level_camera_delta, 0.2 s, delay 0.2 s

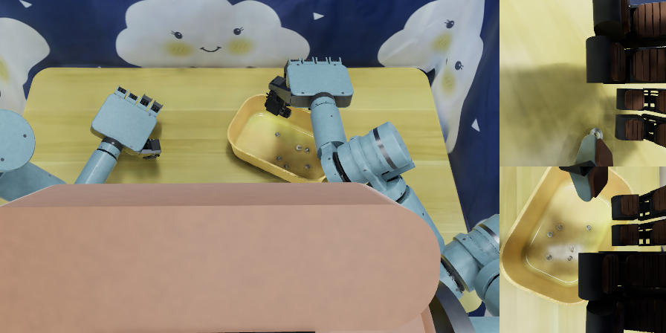R 88 697 480, -15 97 -19, -39 -24 -89, 19, tips -72 -79 103, -72 -106 108, -50 -118 108, -14 -81 62, 5 -92 53. L -234 826 502, -31 94 16, 1 -16 99, 21, tips -72 82 101, -70 109 105, -48 122 106, -12 82 61, 8 92 53. Camera 846, 1 90 44, 100 -1 0

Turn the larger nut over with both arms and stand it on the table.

R500500500500500500502t500500500i500500500m500500500 L496504501500500500501t500500500i500499500m500499500r500500500l500500500
